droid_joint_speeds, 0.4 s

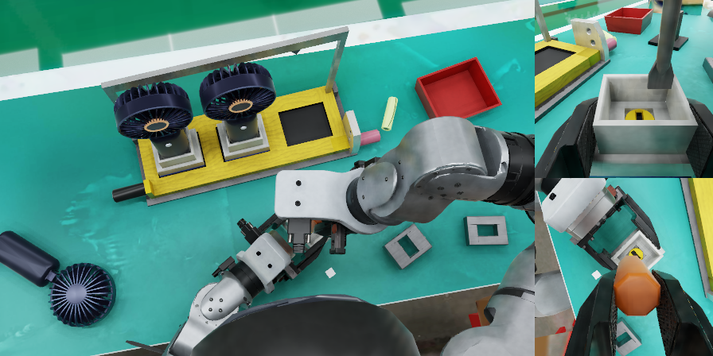R joints -73 -58 42 -33 108 88 -16, 188 -63 141, 7 34 -94, 98 -22 -1, 22. L joints 2 16 -37 2 0 -12 -20, 199 -64 39, 52 -84 -17, -85 -53 -1, 49. Camera 98 16 731, 24 -4 -97, -17 -99 0

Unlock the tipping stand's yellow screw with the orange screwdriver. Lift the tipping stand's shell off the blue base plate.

[0.00, -0.08, 0.24, -0.09, -0.27, -0.23, 0.16, 1.00, 0.00, 0.00, 0.00, 0.00, 0.00, 0.00, 0.00, 0.90]
